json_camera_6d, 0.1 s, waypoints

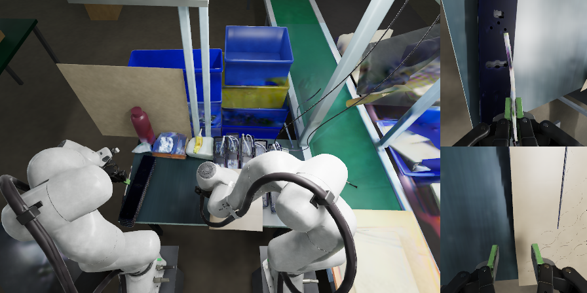R -48 241 1183, 0 45 89, 100 7 -3, 43. L -459 173 1167, 46 50 74, 89 -22 -40, 4. Camera 1197, 1 -54 -84
{"right": {"position": [-0.048, 0.241, 1.183], "rotation": [0.077, -0.889, 0.450, 0.997, 0.071, -0.031], "gripper": 0.043}, "left": {"position": [-0.459, 0.173, 1.167], "rotation": [0.039, -0.837, 0.546, 0.889, -0.221, -0.401], "gripper": 0.004}}

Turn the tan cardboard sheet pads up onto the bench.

{"right": {"position": [-0.047, 0.241, 1.184], "rotation": [0.076, -0.889, 0.452, 0.997, 0.075, -0.021], "gripper": 0.044}, "left": {"position": [-0.458, 0.172, 1.164], "rotation": [0.036, -0.839, 0.543, 0.889, -0.221, -0.401], "gripper": 0.000}}
